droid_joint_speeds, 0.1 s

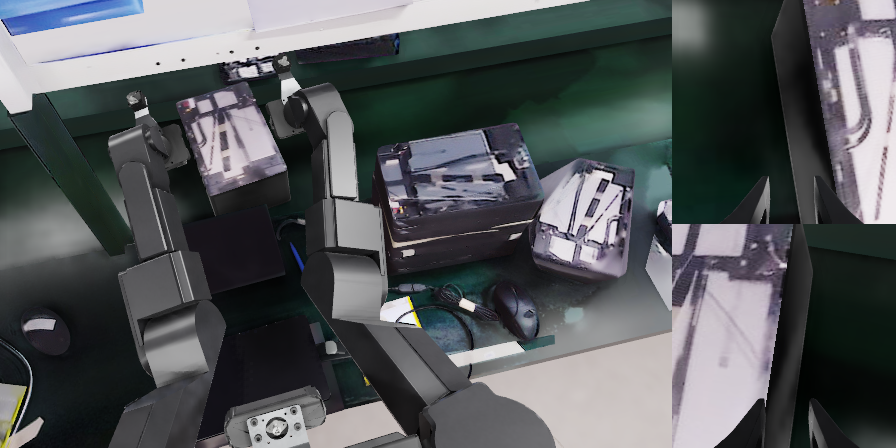R joints -63 -11 -29 -46 12 24 73, 819 -119 112, 53 33 -78, 26 -94 -22, 23. L joints 59 14 15 52 -6 0 -79, 798 87 112, 50 -24 -84, -3 -97 26, 23. Torso joints 140. Base. Camera 81 -23 992, 48 -14 -87, -27 -96 0

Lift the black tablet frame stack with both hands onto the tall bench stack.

[0.00, 0.00, 0.00, 0.00, 0.00, 0.00, 0.00, 0.76, 0.00, 0.00, 0.00, 0.00, 0.00, 0.00, 0.00, 0.76, 0.000, 0.048, -0.001, 0.00]
